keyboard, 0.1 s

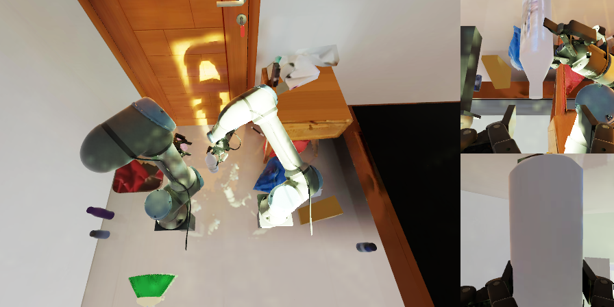R -138 1143 524, -44 21 -88, 89 -2 -45, 61. L -245 962 529, 82 58 3, -3 0 100, 64. Camera 1429, -2 89 46, 100 2 0

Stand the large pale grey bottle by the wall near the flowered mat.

R> a1 f2 w1 x40 L> d1 f1
